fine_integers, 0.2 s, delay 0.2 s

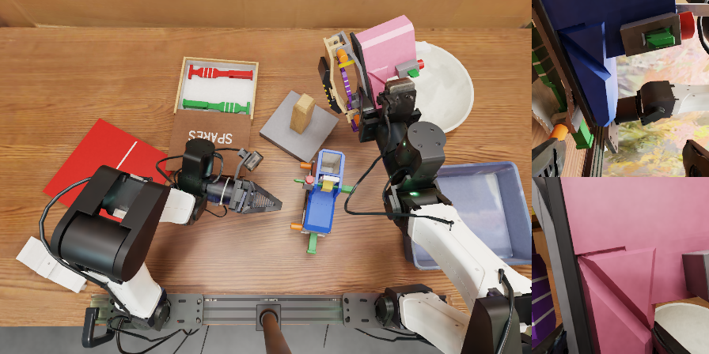R 414 -194 238, 98 16 -15, 17 -98 12, 45. L 215 -4 120, -25 -97 -4, -24 2 97, 66. Camera 55 23 816, 30 -1 -95, 0 -100 1
41366,-19423,23776,-23372,-3304,-20358,4514,21531,-372,12005,15645,-3918,-51,6624

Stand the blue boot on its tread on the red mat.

41835,-20035,24539,-23377,-2792,-20491,0,21866,-706,10872,15856,-3633,-167,6632
